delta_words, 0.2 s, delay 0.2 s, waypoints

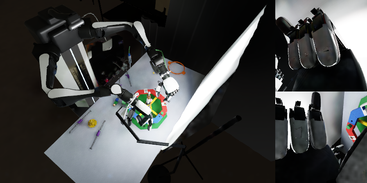R 9 780 271, -1 96 -27, -96 6 26, 90, tips 35 125 70, 36 9 77, 23 74 8, 39 72 -5, 53 72 -17. L 158 837 486, -51 65 -57, 75 2 -66, 36, tips 30 -104 72, 31 -42 75, 20 -74 9, 32 -73 -5, 47 -73 -20. Camera 1024, 0 84 54, 100 0 0

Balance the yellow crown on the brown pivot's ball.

R away 1 tipaway 0 open 5t500499500i500502500 L left 26 up 29 away 56 tipaway 1 cw 2 tipright 4 open 10t500499500i500501500r500500500
